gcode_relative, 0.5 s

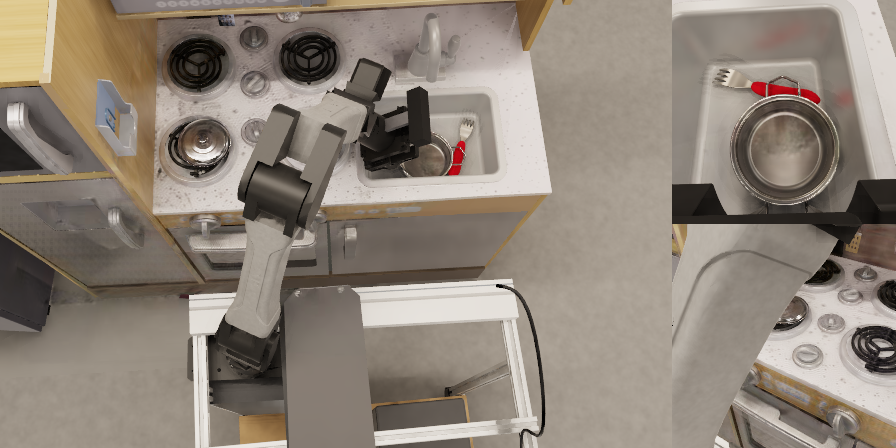R 351 -253 -40, -1 -63 -78, -100 3 -1, 33. Camera -141 -126 1128, 30 -2 -95, -6 -100 0

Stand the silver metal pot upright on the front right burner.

G91 G1 X7.9 Y-1.8 Z46.9 A-0.8 B-1.6 C0.0 S14.6
